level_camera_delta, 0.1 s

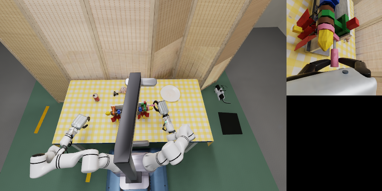R 101 1183 642, -70 55 45, -10 -71 70, 15, tips -8 80 131, -5 120 138, -14 89 85, -32 88 81, -51 93 79. L -439 1173 473, 31 93 21, 34 -31 89, 25, tips 12 71 134, 16 120 140, 20 86 84, 37 87 77, 56 94 73. Camera 1365, 1 85 53, 100 -1 0

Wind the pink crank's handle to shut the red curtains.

R500495501500500500485m500500500 L500500500500500500505t500500500i500500500m500500500
